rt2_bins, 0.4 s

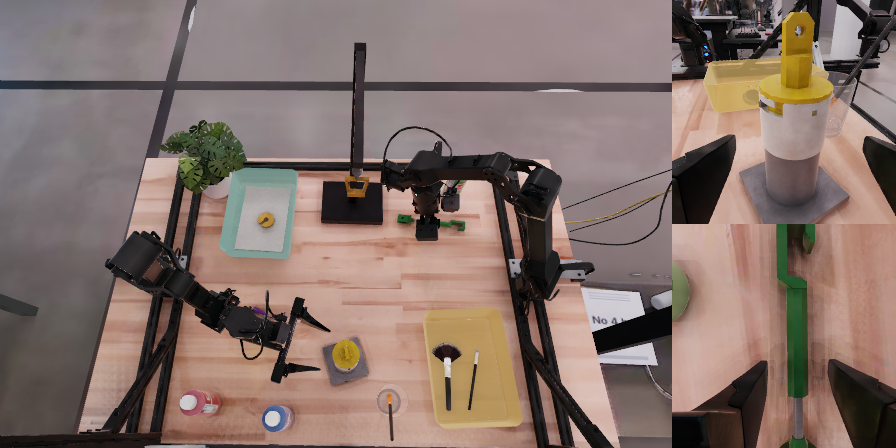R 188 -227 25, -4 -29 -96, -99 11 0, 36. L -165 58 105, -23 -96 -18, -97 24 0, 79. Camera -296 12 1025, 43 2 -90, 1 -100 -1

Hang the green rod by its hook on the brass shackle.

0 128 126 123 128 128 128 139 128 128 128 128 128 128 0
